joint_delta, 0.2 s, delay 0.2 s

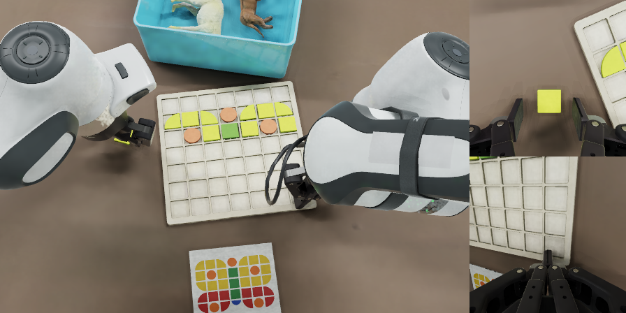R joints 5 4 32 -143 37 150 -5, 368 -66 19, -7 36 -93, 20 -91 -37, 0. L joints 7 0 -36 -151 13 166 -25, 454 206 15, 27 -5 -96, -20 -98 0, 54. Camera -2 1 860, 46 3 -89, 7 -100 0

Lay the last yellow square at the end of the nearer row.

R501499503484515510488500 L501507500504504500499499
